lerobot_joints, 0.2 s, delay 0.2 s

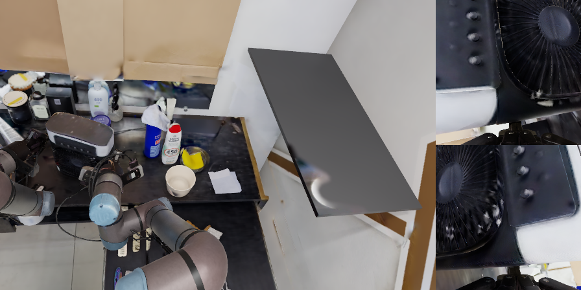R joints 130 -42 88 -200 -112 117, 637 265 164, 88 23 -41, 45 -16 88, 0. L joints 107 -52 119 -227 -120 -75, 641 496 169, 93 -24 -29, -26 15 -95, 0. Camera 1 5 1121, 64 -7 -76, 16 -96 22
{"right_j1.pos": 129.9, "right_j2.pos": -41.8, "right_j3.pos": 87.7, "right_j4.pos": -199.8, "right_j5.pos": -112.2, "right_j6.pos": 116.8, "right_grip.pos": 0, "left_j1.pos": 106.7, "left_j2.pos": -51.6, "left_j3.pos": 118.5, "left_j4.pos": -227.2, "left_j5.pos": -120.0, "left_j6.pos": -74.7, "left_grip.pos": 0}

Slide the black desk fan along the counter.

{"right_j1.pos": 131.8, "right_j2.pos": -42.3, "right_j3.pos": 88.1, "right_j4.pos": -199.3, "right_j5.pos": -115.6, "right_j6.pos": 118.7, "right_grip.pos": 0, "left_j1.pos": 107.7, "left_j2.pos": -51.1, "left_j3.pos": 117.4, "left_j4.pos": -225.6, "left_j5.pos": -124.5, "left_j6.pos": -72.9, "left_grip.pos": 0}
